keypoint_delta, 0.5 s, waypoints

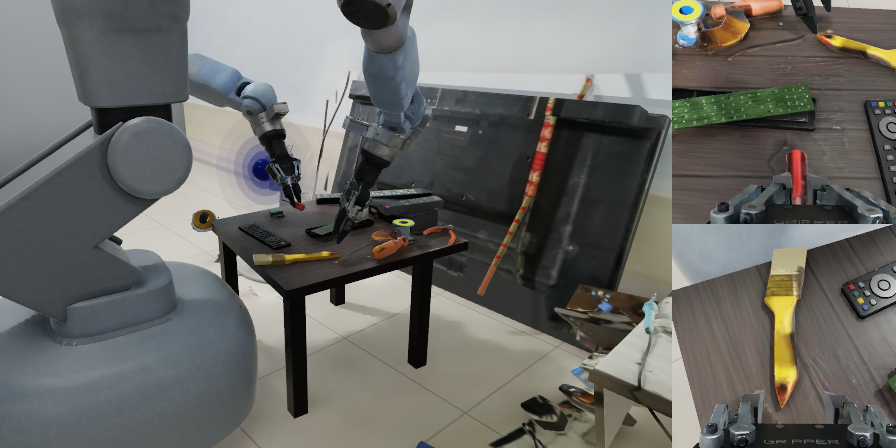R 2 399 1047, -43 90 -9, -19 1 98, 49. L -98 392 1251, 35 79 -50, -82 1 -57, 14. Camera 448, 0 34 94, 100 0 0

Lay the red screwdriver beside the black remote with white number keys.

R445512483501500502499499493 L543502561515499508492500494
